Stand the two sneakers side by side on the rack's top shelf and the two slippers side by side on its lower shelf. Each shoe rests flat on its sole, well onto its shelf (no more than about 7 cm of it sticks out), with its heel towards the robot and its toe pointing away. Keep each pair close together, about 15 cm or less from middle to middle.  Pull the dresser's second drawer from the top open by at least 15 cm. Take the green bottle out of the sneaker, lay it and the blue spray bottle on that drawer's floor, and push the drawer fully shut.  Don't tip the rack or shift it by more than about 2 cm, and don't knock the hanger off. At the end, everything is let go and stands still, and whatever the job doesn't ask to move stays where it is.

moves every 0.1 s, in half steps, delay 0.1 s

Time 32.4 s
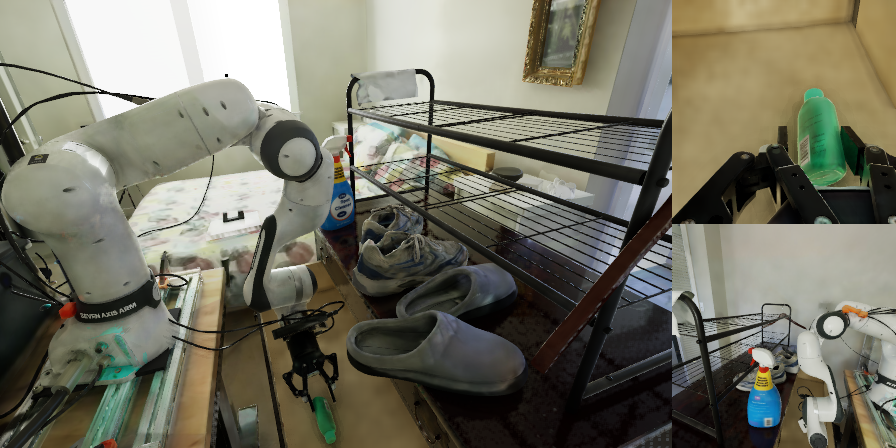C524 R482672377535543417407510465048e470525411

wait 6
R491472524503500501500
R482442548506500500500
R482394556518502505509
R487354552528502508509
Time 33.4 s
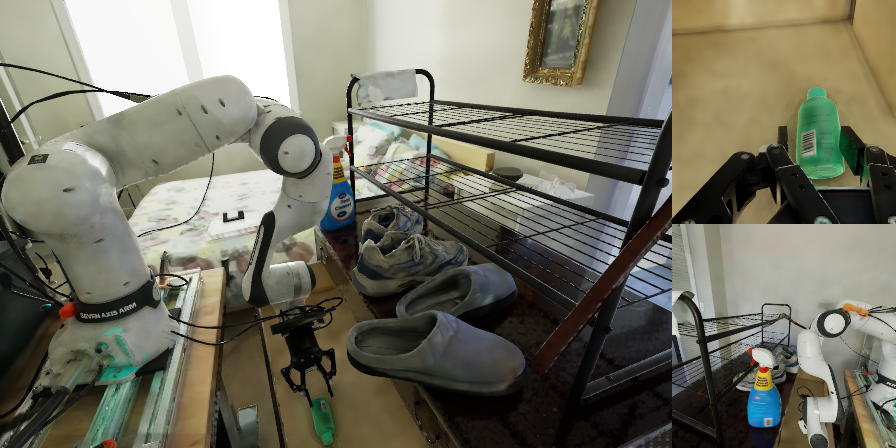C524 R480669381535545418406510466049e470521410

R493324538537504509514
R494306521542504512507
R493298511545504515512e405240381
R492298507545502515507e366248381
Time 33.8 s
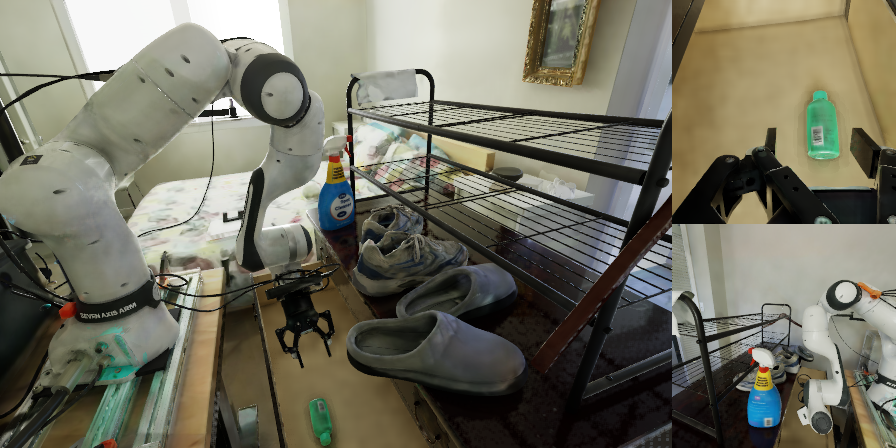C524 R479649391531561427405512470065e465495403

R491302518542500514511
R491308532539498511506
R492322555537498509507
R495334571536496507500
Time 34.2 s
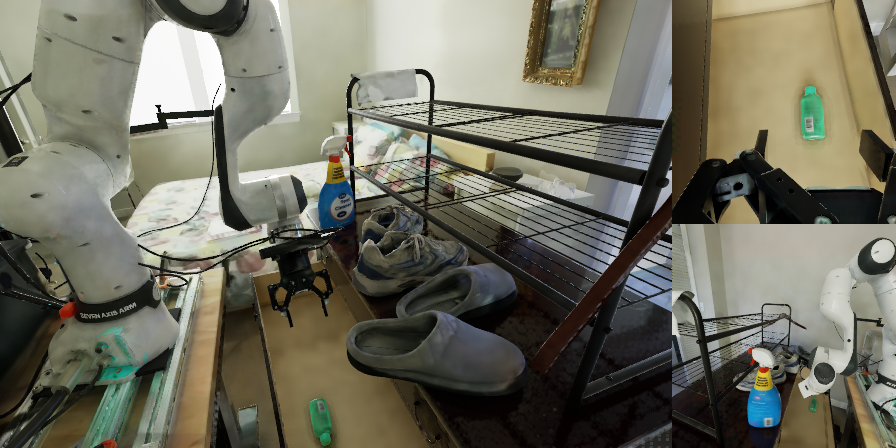C524 R477624396522579442403510477077e447465389

R498352593533496504500
R501366609530494503500
R501378621530494503500
R502386632530494503500
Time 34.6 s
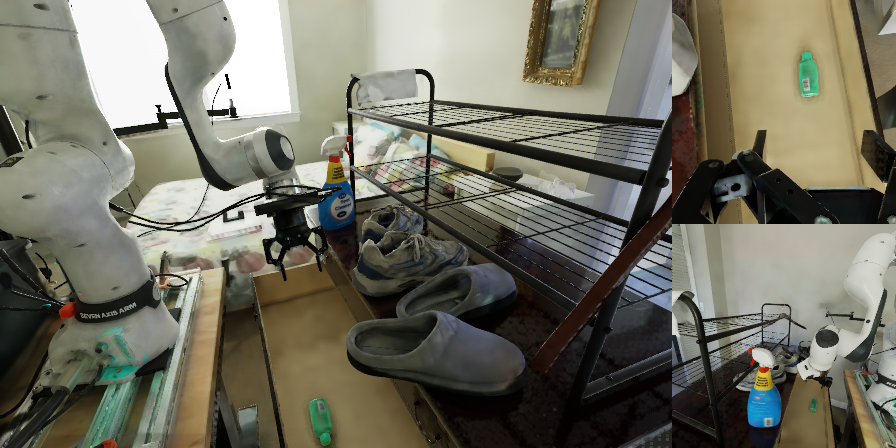C524 R475604412517589457402510481079e421451385

R506394630533494504500
R512396630537494505500
R526402622545494509500
R536406612549494509500
